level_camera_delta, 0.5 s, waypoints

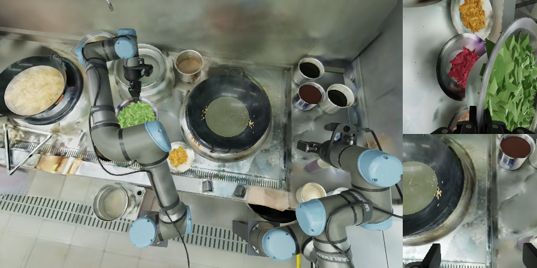R 409 725 228, 4 88 48, 100 0 -10, 88. L -322 913 517, 0 78 -62, -2 -62 -78, 9. Camera 1207, 0 94 35, 100 0 0

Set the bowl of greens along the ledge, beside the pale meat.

R500500500500500500501 L235621495493544505491
